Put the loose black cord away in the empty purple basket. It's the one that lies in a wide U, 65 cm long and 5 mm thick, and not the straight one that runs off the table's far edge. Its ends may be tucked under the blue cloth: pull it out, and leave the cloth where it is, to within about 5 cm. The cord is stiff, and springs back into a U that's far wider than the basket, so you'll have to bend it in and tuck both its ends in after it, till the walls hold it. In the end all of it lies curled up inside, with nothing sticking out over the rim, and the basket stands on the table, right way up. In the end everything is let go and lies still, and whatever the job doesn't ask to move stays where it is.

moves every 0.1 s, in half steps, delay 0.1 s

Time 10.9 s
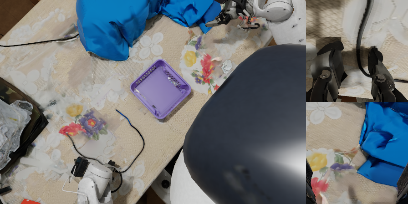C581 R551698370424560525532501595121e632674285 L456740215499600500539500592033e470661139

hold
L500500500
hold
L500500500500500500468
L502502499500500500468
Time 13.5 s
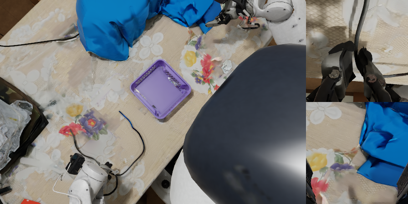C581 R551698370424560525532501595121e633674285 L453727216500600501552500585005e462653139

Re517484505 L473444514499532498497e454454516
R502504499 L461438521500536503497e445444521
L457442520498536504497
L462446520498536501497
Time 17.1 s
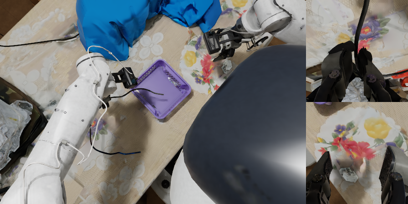C581 R554701326454587482468503595066e650645297 L456698284485599493540500408004e447608217

R503504459503482487494 L544508544500510500497
R503502475502488493500 L528504529500506500497e528484534
R501502489 L524502524500504500497e527480530
L516500523500504503497
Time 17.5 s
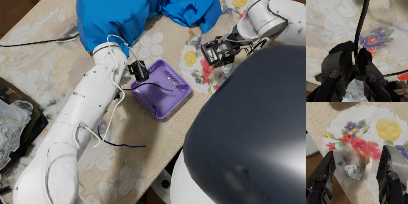C581 R554701321460590480461503592060e650641300 L463699291485599494534499406004e452608225

Re502484506 L520504522500504500497
Re503482507 L518504519
L515504516500502500497
L513502513e518488516
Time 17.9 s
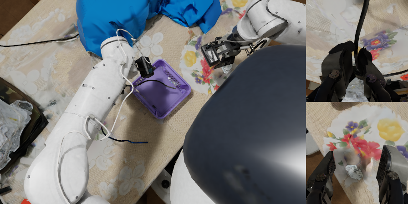C581 R554702320461590480460503592060e650639301 L467700294484599494532499405004e456607229

L510500510500502500497e517486515
L503498510
L505500509501502502497
L508502509
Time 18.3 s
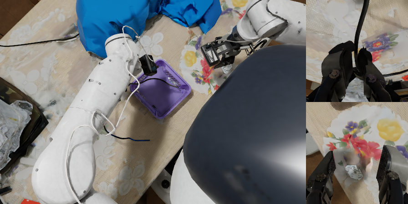C581 R554702320461590480460503592060e650639301 L469700296484599495531500405004e458606231

Re502484506 L508502509
Re502486506 L505502506
hold
hold
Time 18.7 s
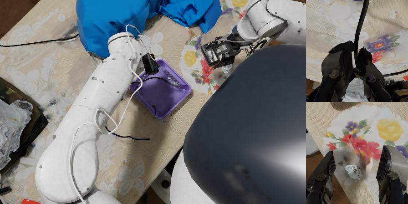C581 R554702320461590480460503592060e650638302 L470700297484598495530500405004e459607232

hold
hold
hold
hold
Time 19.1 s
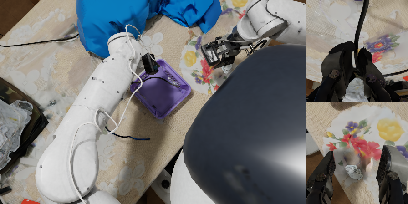C581 R554702320461590480460503592060e650638302 L470700297484599495530500405004e459607232

hold
L502530499
L503560497
L503564495
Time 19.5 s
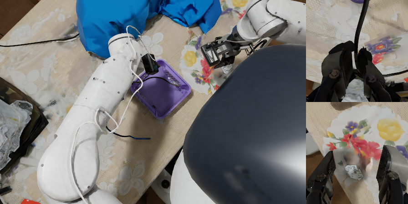C581 R554702320461590480460503592060e650637302 L470706298484599495530501405004e460610233

L523556497497492500497
L540554499499482498497
L537542498499486498497
L533526496500478500497
